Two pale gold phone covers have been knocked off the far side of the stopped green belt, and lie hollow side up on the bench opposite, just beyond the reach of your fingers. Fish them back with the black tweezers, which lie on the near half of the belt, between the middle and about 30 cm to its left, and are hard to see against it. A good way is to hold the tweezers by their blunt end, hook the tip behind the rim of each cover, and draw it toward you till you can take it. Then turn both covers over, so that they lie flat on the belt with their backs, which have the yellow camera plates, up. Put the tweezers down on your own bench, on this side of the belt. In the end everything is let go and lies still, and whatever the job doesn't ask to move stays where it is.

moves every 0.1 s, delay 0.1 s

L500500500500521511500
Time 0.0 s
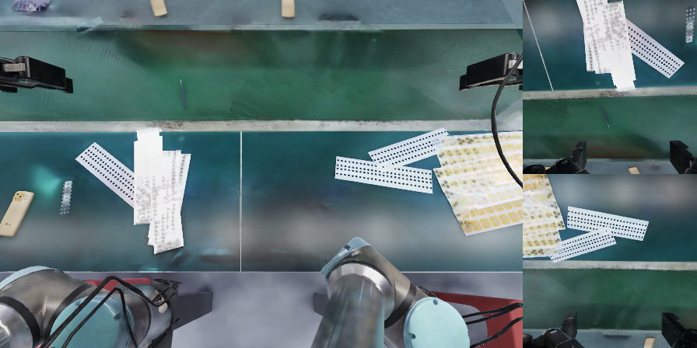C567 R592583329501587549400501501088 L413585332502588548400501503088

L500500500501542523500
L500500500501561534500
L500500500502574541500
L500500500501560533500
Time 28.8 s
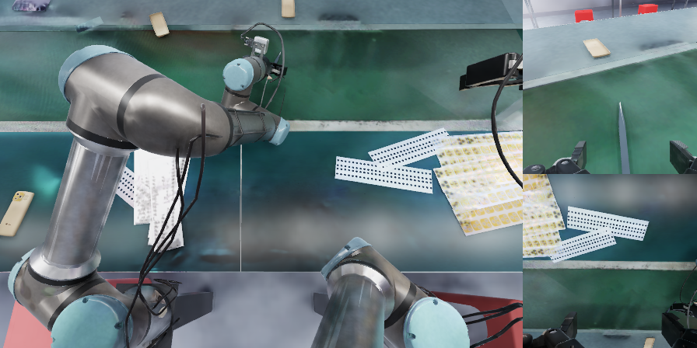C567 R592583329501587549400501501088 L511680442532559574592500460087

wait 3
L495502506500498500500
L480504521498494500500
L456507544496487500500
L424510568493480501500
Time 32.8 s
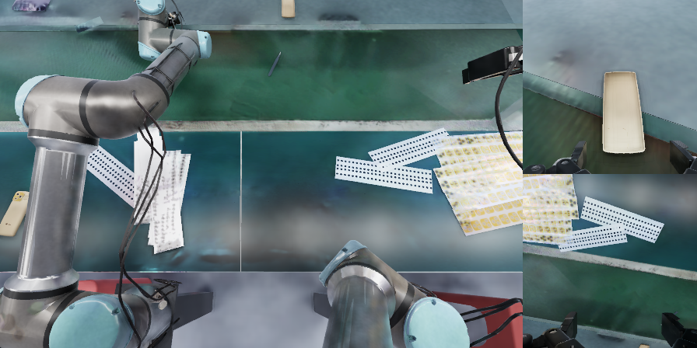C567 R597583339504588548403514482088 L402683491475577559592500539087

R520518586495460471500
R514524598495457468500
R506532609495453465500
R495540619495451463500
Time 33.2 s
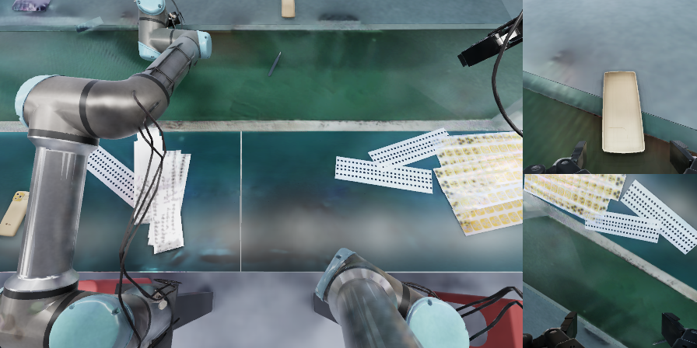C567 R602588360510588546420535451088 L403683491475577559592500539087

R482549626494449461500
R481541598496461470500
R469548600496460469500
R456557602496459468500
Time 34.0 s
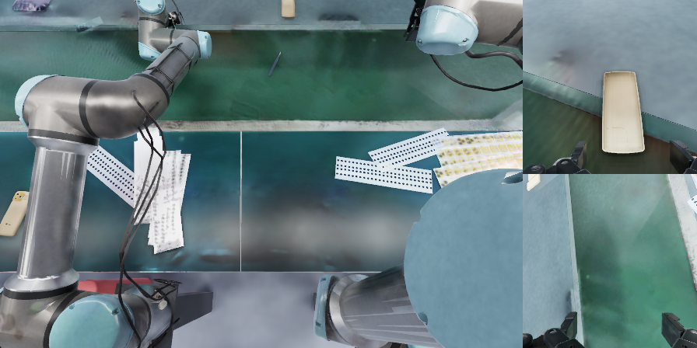C567 R588611409523583551495554416088 L403683491475577559592500539087

R429566572497466471500
R416576569497464469500
R430562553498471475500
R417572550498469472500
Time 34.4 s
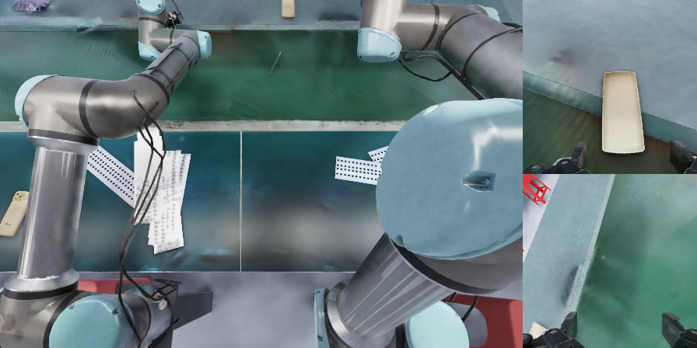C567 R571627426527578556532548418088 L403683491475577559592500539087

R407579544498468471500
R424564533498475476500
R414572528498473474500
R409577521499473473500
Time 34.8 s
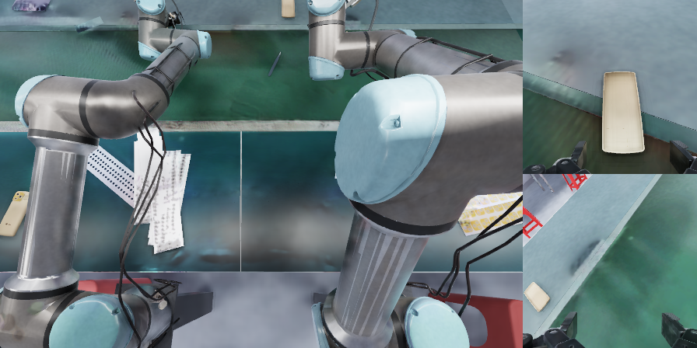C567 R551644436529573562560536429088 L403683491475577559592500539087

R402584514499471471500
R422567508499477478500
R424567501499478478500
R428564496500480479500
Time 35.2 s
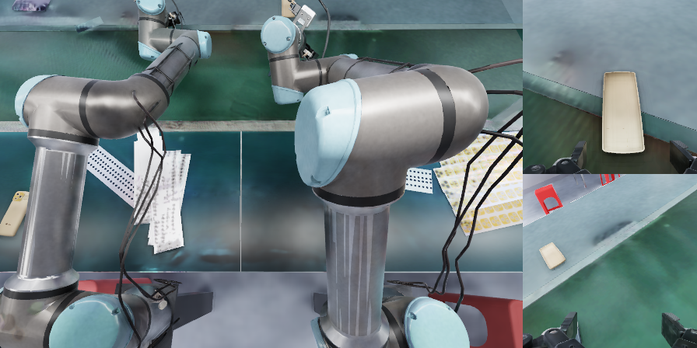C567 R530662440530567568580520444088 L403683491475577559592500539087

R430563492500481479500
R435559489500483481500
R446550488500486484500
R460537489500490488500
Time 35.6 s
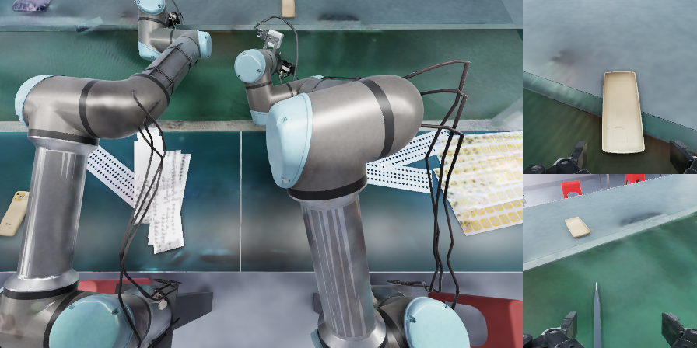C567 R514677438530562572590506457088 L403683491475577559592500539087

R474524493500493492500
R485514495500496496500
R493507498500498498500
R497504499
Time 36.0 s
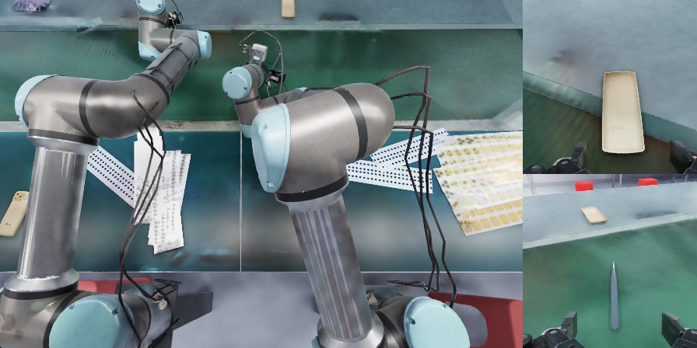C567 R508682436530560574593500462088 L403683491475577559592500539087

R498502500
hold
hold
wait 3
R502502503500500500460
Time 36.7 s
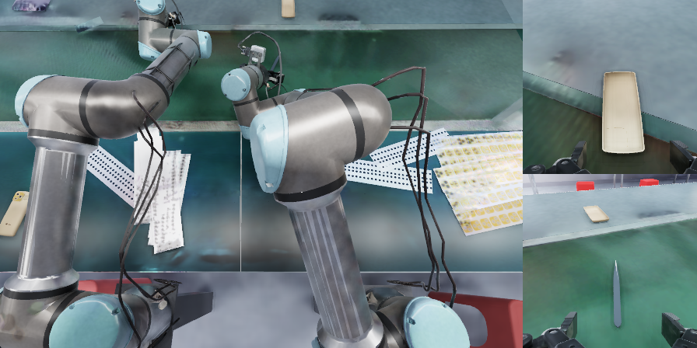C567 R507683436530560574593500463088 L403683491475577559592500539087

R503505506500500500460
R504506508500500500460
R505507510
R505507510500500500460
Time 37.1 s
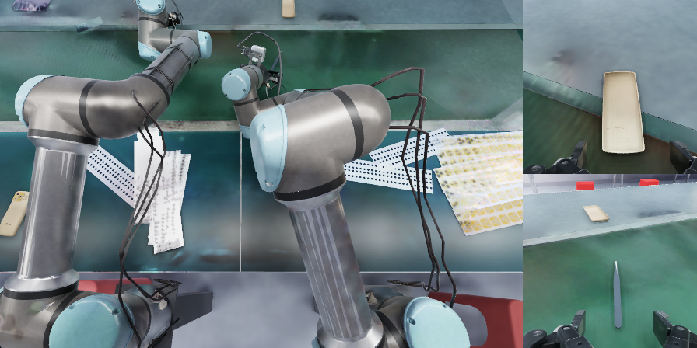C567 R508684437530560574593500463058 L403683491475577559592500539087

R505507510500500500471
R504506509500500500481
R504506508500500500481
R504506508500500500494
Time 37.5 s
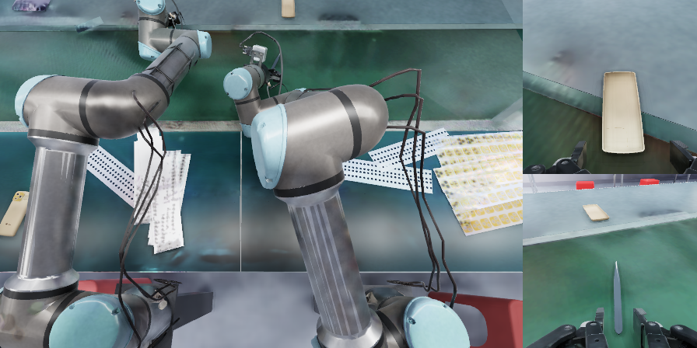C567 R509685440530560574593500463030 L403683491475577559592500539087

R503506507
R503506506
R503505505
R503505505
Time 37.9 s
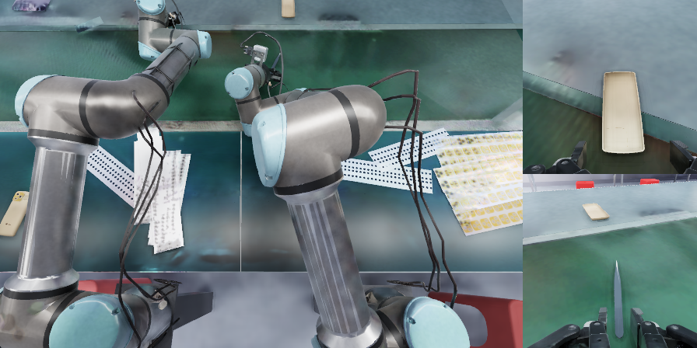C567 R509687441530560574593500463029 L403683491475577559592500539087

R502504504
R502504503
R502504502
R502504502
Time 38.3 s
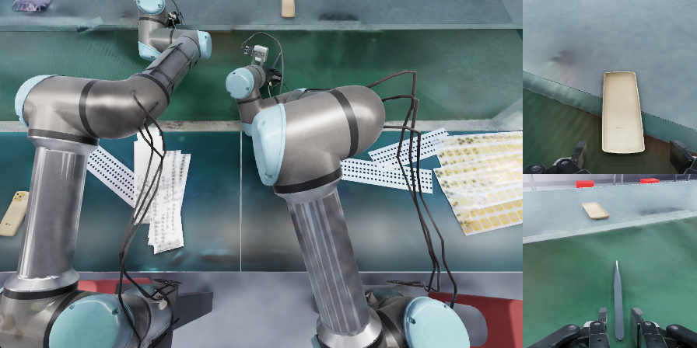C567 R510688442530560574593500463029 L403683491475577559592500539087

R501504502
R501504502
R501504502
R501504501
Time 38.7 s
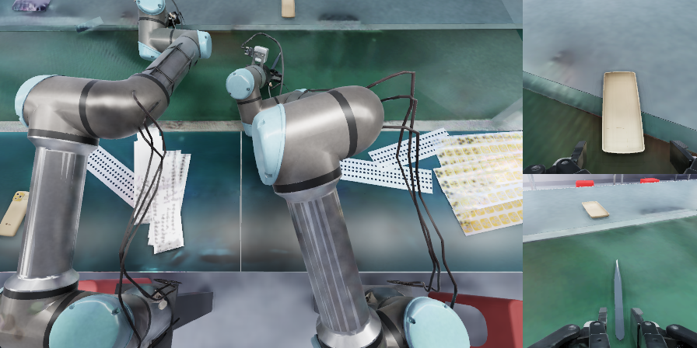C567 R510689442530560574593500463029 L403683491475577559592500539087

R501504501
R501504501
R502504501
R502504501
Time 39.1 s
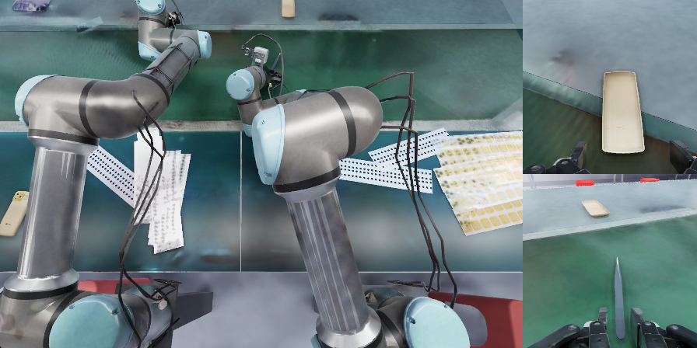C567 R510689442530560574593500463029 L403683491475577559592500539087

R502503501
R501503501
R501503500
R501503500
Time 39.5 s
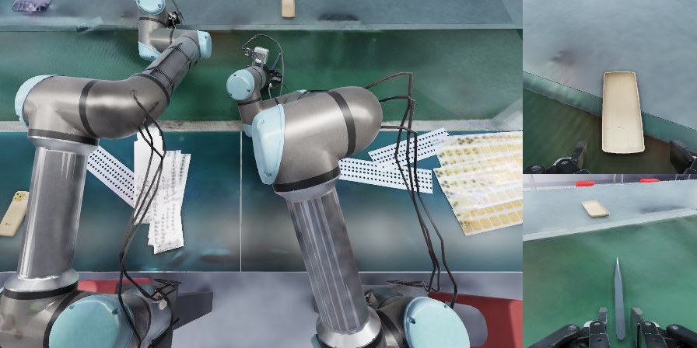C567 R510690443530560574593500463029 L403683491475577559592500539087

R501503500
R501503500
R501503500
R501503500
R501503499
R501503499
R501503499
R501503499
R501503499
R501503499499500500472
R501503499499500500472
R501503499499500500472
R501503499
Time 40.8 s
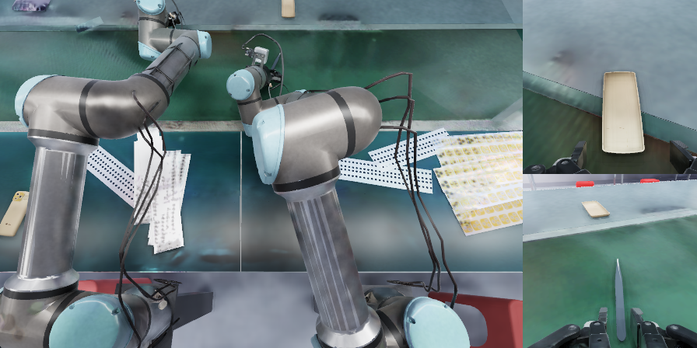C567 R510690443530560574593500463014 L403683491475577559592500539087

R501500499499500500487
R501499499499500500492
R501499499499500500492
R501499499500500500492
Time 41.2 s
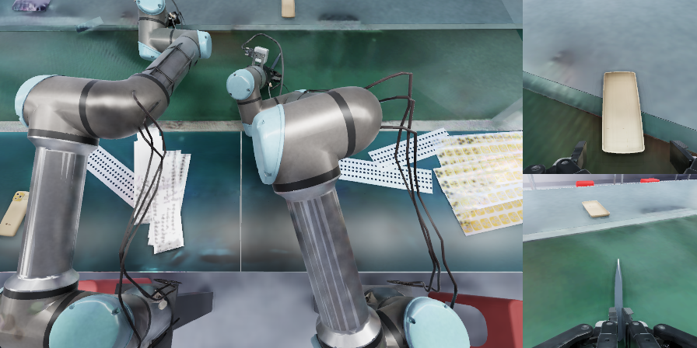C567 R510690443530560574593500463009 L403683491475577559592500539087

hold
hold
hold
hold
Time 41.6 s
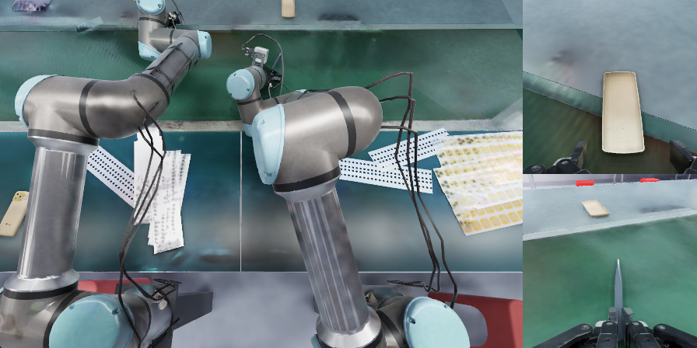C567 R510690442530560574593500463009 L403683491475577559592500539087

R500494501
R500488501
R499483501
R499480501
R499478500
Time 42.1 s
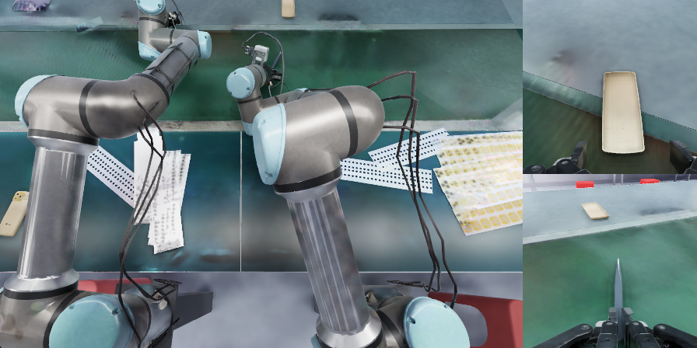C567 R510687443530560574593500463009 L403683491475577559592500539087

R500478500
R500477500
R500477500
R499477500
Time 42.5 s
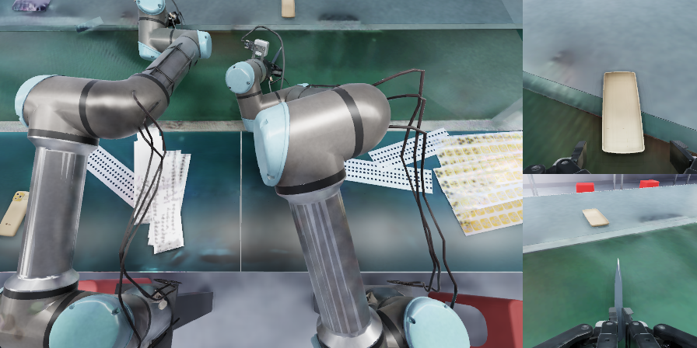C567 R510681443530560574593500463009 L403683491475577559592500539087

R499477500
R499483500
R499488500
R499493500
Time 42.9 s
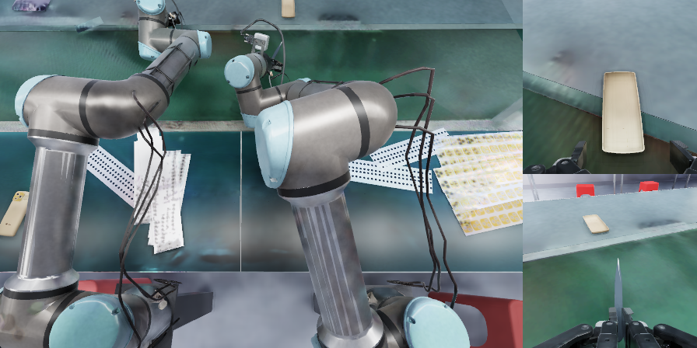C567 R510677443530560574593500463009 L403683491475577559592500539087

R499497500
hold
hold
hold
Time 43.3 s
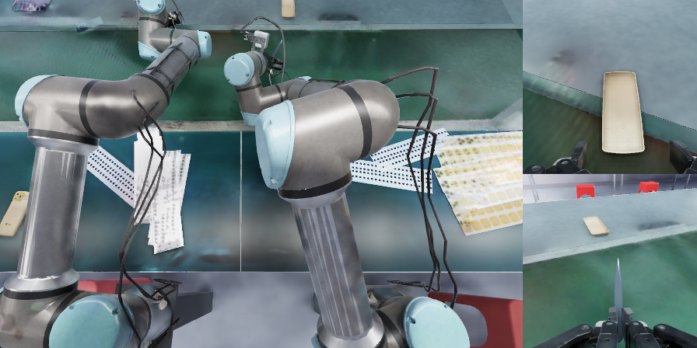C567 R510675443530560574593500463009 L403683491475577559592500539087

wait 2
R500501503500501502492
R500502511501502506492
R499504522502504513492
R499506536503506521492
R500507550504509529492
R500507562505511537492
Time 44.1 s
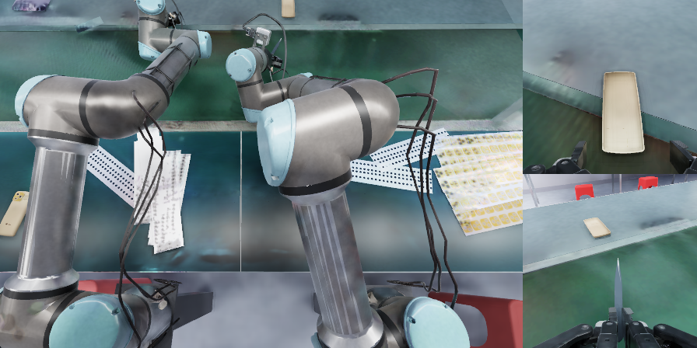C567 R509676449525562575591512459009 L403683491475577559592500539087

R502505572506513544492
R505503578506515549492
R508499581505516554492
R513495581503517556492
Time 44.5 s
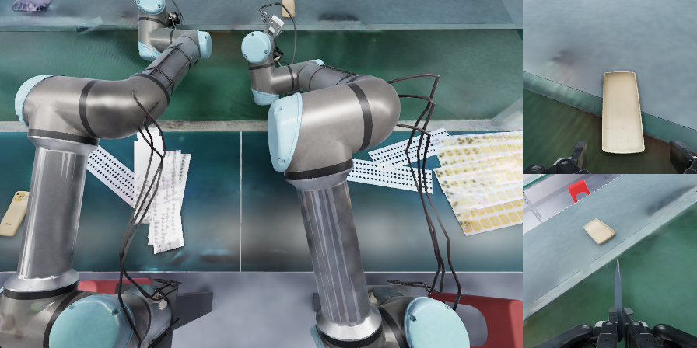C567 R510676466510564576575546452009 L403683491475577559592500539087

R517490579502517558492
R521486574500517558492
R524483567498516557492
R526480559497514555492
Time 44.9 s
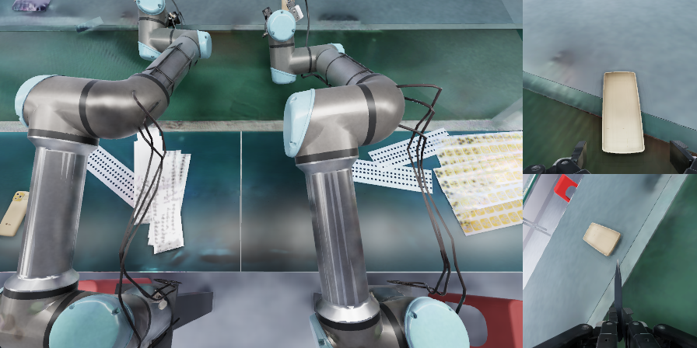C567 R513673485490562577537575445009 L403683491475577559592500539087

R527479550496513551492
R527479541495511546492
R526480532495509539492
R522483524495507532492
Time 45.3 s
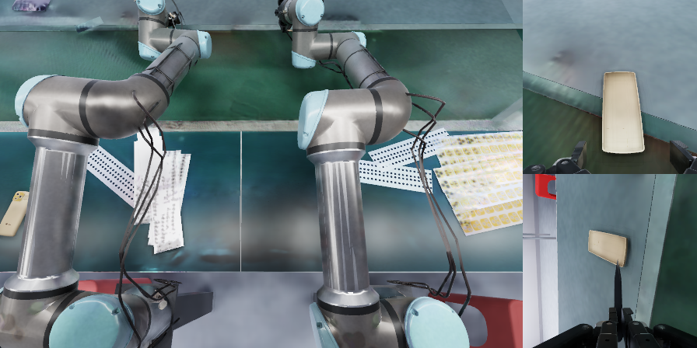C567 R520668497473557578498580441009 L403683491475577559592500539087

R517488516496504523492
R512493510497503515492
R507498505498501509492
R505500503499501505492
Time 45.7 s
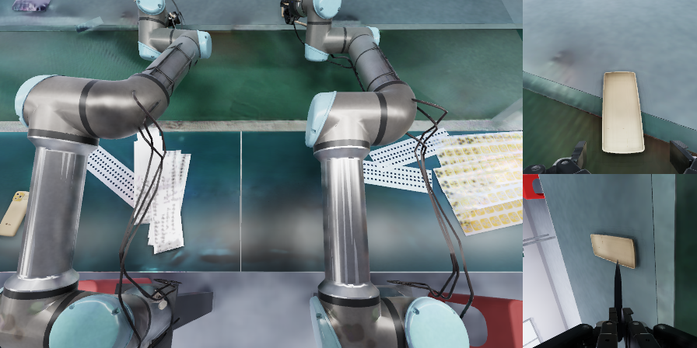C567 R523664501466553577481577439009 L403683491475577559592500539087

R503502501
R502502501
R502503500
R501502500
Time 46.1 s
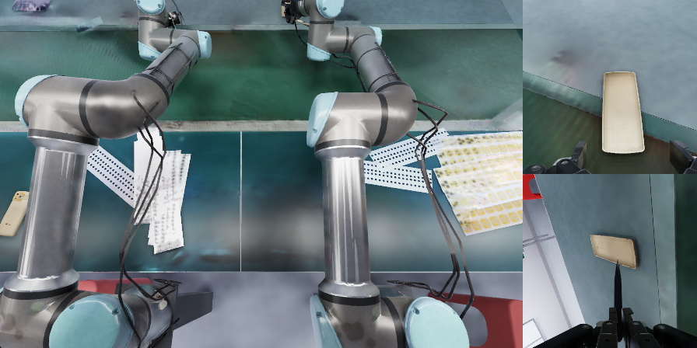C567 R524664501465553577479576438009 L403683491475577559592500539087

hold
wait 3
R501505501
R503509503
R503514504
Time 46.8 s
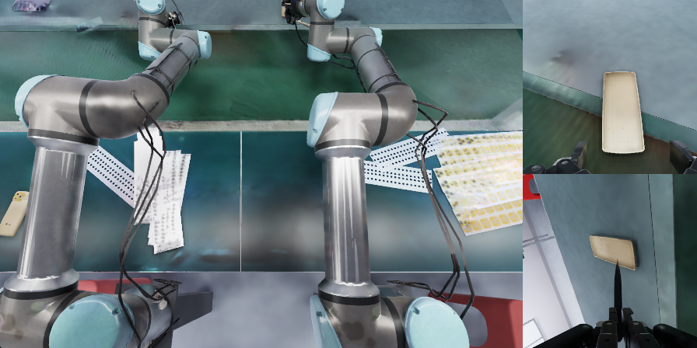C567 R524666501465553577479576438009 L403683491475577559592500539087

R504516504
R503517503
R502516502
R501511499
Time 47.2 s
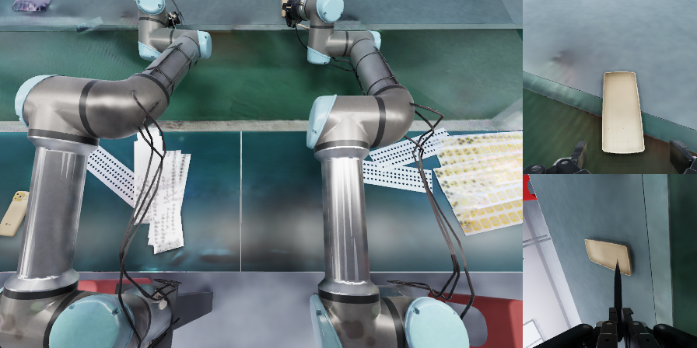C567 R525670502465553577479576438009 L403683491475577559592500539087

R501506495
R502503490
R503501485
R504497482
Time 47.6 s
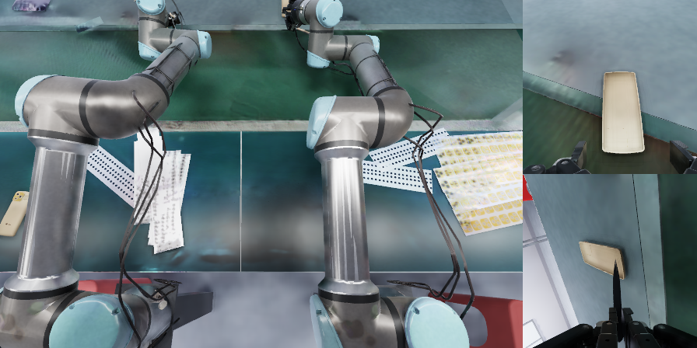C567 R525672501465553577479576438009 L403683491475577559592500539087

R504497479
R504496478
R504496477
R504496477
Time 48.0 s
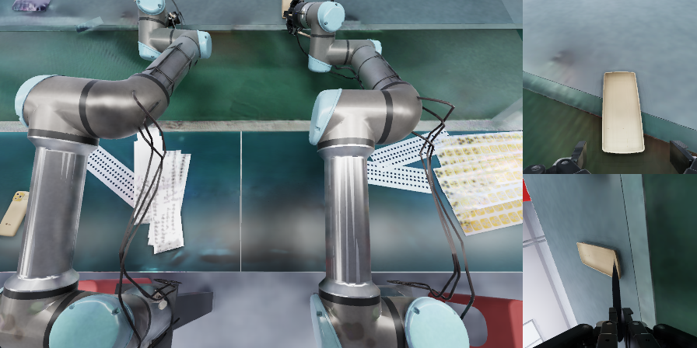C567 R526673496465553577479576438009 L403683491475577559592500539087

R504496477
R504496477
R503496478
R503496478
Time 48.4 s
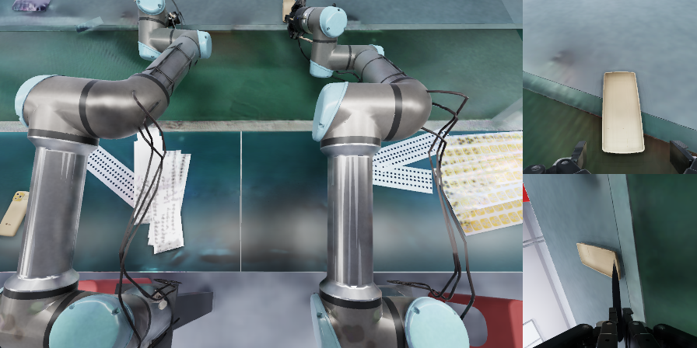C567 R527673491465553577479576438009 L403683491475577559592500539087

R503496478
R504495477
R504495477
R504495477
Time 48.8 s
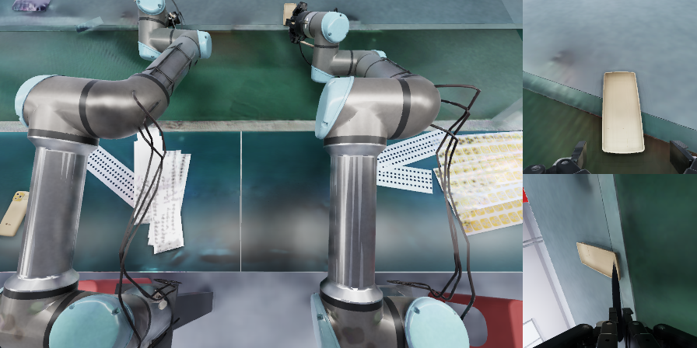C567 R528673484465553577479576438009 L403683491475577559592500539087

R504495477
R504495477
R504495478
R504495478
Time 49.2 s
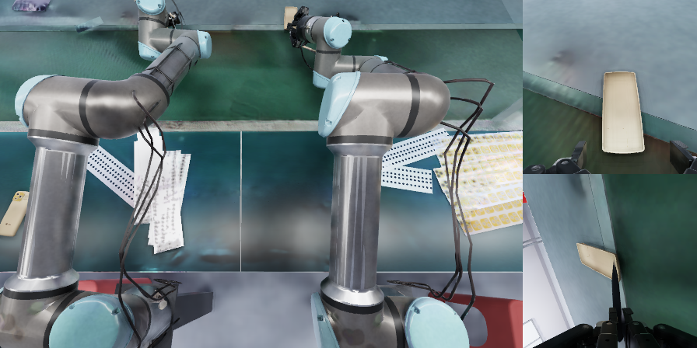C567 R529673480465553577479576438009 L403683491475577559592500539087

R504496478
R504496478
R504496477
R504495478
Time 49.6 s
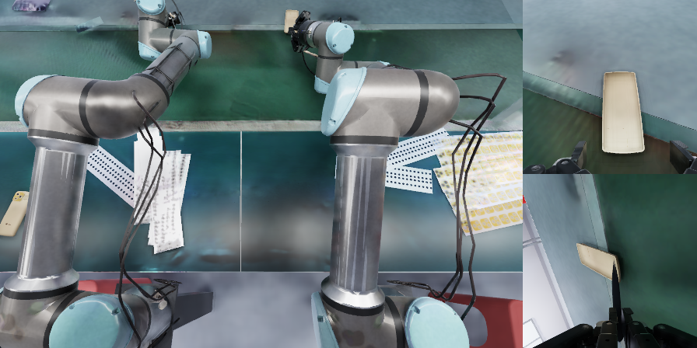C567 R530673474465553577479576438009 L403683491475577559592500539087

R503495479
R503495483
R501491490
R501486497
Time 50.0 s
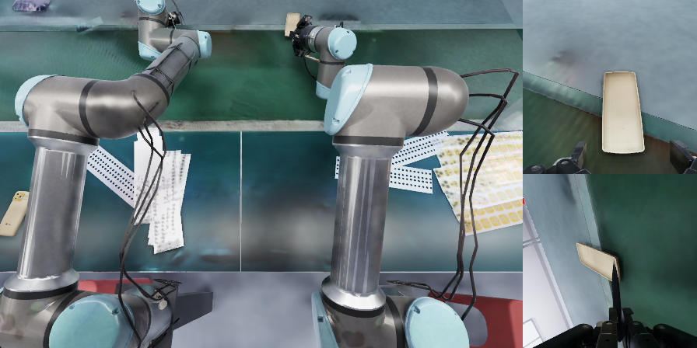C567 R530672469465553577479576438009 L403683491475577559592500539087

R500481501
R500478503
R500477503
R500475503
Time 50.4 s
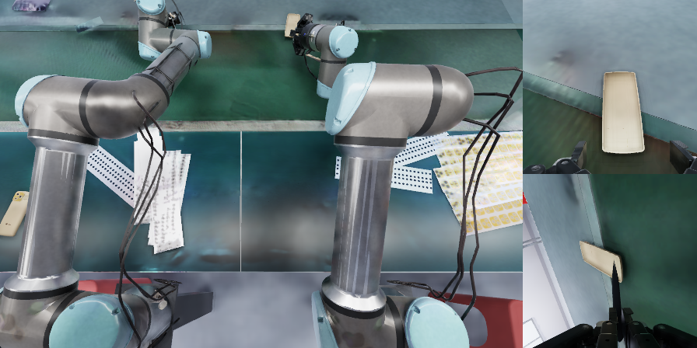C567 R531669468465553577479576438009 L403683491475577559592500539087

R500474502
R500474502
R500479501
R500484501
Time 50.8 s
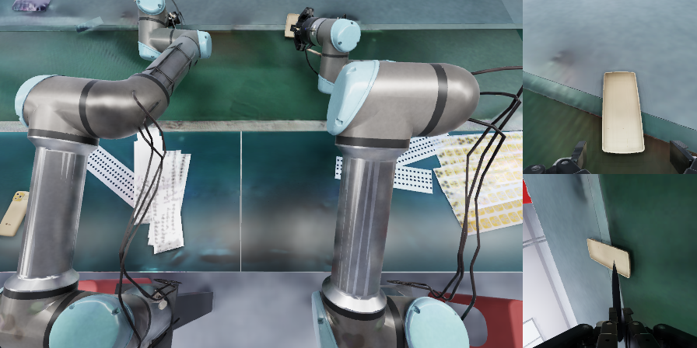C567 R531664469465553577479576438009 L403683491475577559592500539087

R500488501
R500492501
R500494501
R500495501
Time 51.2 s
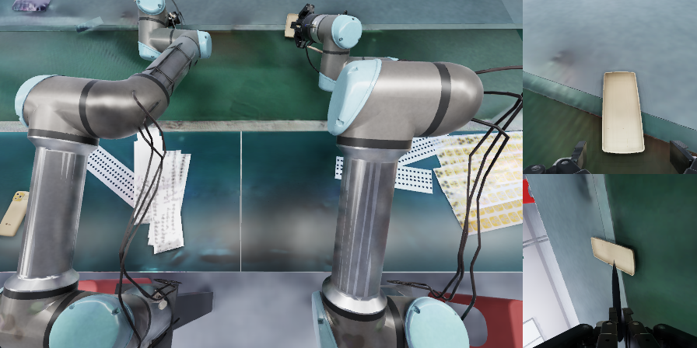C567 R531662469465553577479576438009 L403683491475577559592500539087

R500496501
R500498501
hold
hold
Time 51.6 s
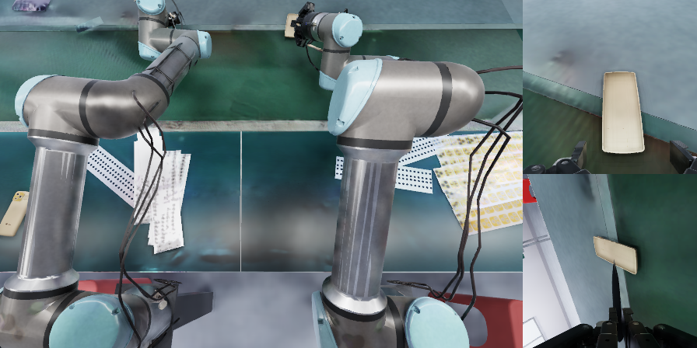C567 R531661469465553577479576439009 L403683491475577559592500539087

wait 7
R496503496500500498492
R485507488501498494492
R469512474501495488492
R450517456503492480492
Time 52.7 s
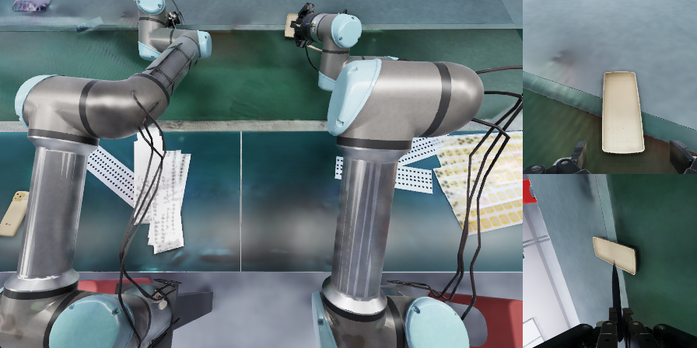C567 R529663468466554577482577438009 L403683491475577559592500539087

R433521436504488472492
R421526414506485465492
R414529391507481458492
R433522410506484466492
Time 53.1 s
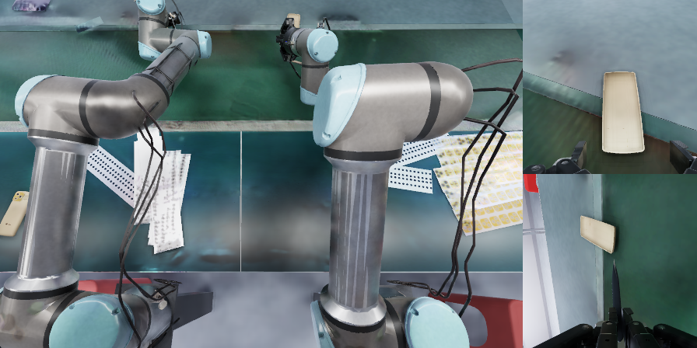C567 R512669452472559576507580441009 L403683491475577559592500539087

R435521394506482462492
R440519378507480458492
R454513400506484466492
R458512381506481461492
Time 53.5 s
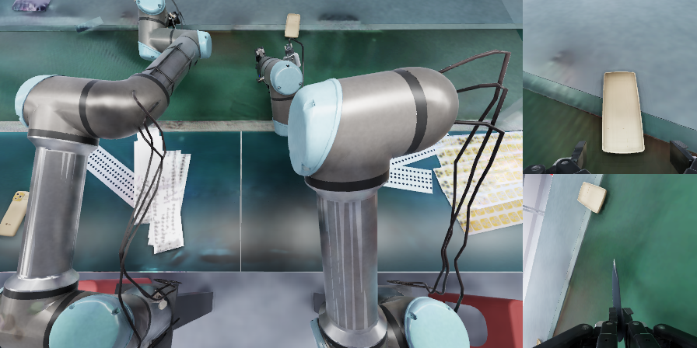C567 R496675425480563575541575448009 L403683491475577559592500539087

R466509367507478456492
R476506391506482465492
R483502377506480460492
R493498369507478458492
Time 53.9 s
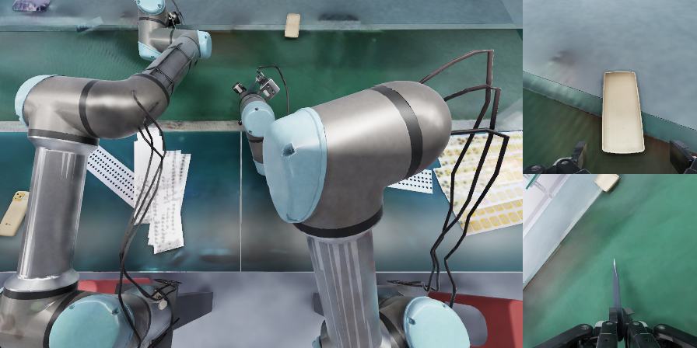C567 R488678397488564576570559461009 L403683491475577559592500539087

R497497395506483466492
R505493387506481463492
R514490387506481463492
R521486386506481462492
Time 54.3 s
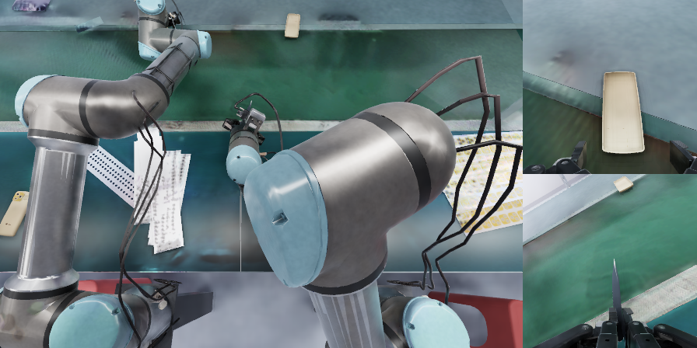C567 R488677370496563577591535476009 L403683491475577559592500539087

R526484393506482463492
R526484409506485468492
R522487432505489476492
R515490456503493485492
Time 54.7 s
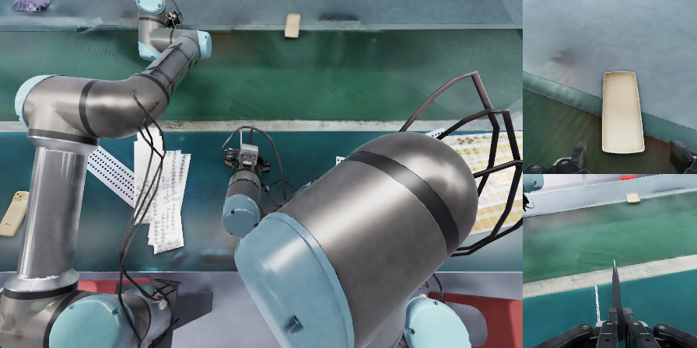C567 R492675347502560580599510489009 L403683491475577559592500539087

R509493475502496491492
R505495487501498496492
R502497494
R501498497
